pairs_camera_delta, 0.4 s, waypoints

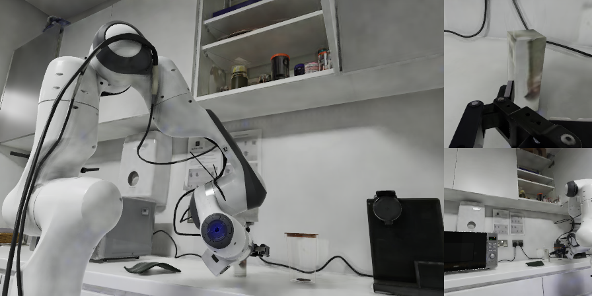R 75 317 918, 24 44 87, 97 -3 -25, 88. Camera 130, 4 -96 27

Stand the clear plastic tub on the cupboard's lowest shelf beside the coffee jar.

position x=+120 y=-34 z=-101 rotation rx=-6.0 ry=+14.2 rz=-1.5 grip=-1
